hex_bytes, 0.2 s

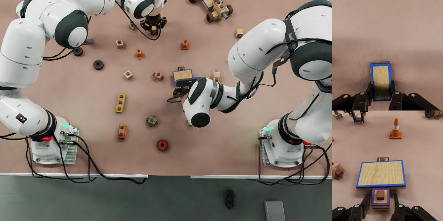R 91 1092 484, -9 70 71, 99 0 13, 44. L -67 1113 819, 0 100 0, 99 -1 16, 31. Camera 1123, 0 95 31, 100 0 0

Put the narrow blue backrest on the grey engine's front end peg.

80780070D7FC7D68027FD800800800800800800FF2
